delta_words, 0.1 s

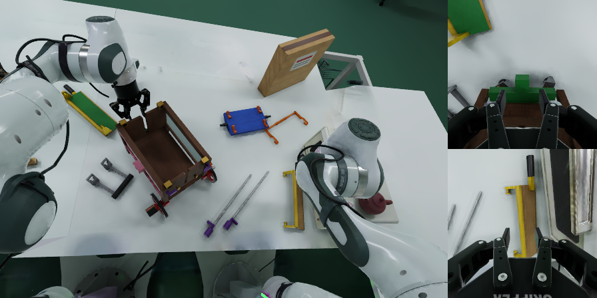R 436 705 255, 15 99 -1, 97 -15 -18, 43. L -183 760 472, 16 96 -23, 78 2 63, 49. Camera 868, 17 89 43, 98 -19 0

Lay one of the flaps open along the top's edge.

R left 3 down 22 near 1 tipnear 1 ccw 4 tipright 1 open 1 L right 0 tipaway 0 close 1
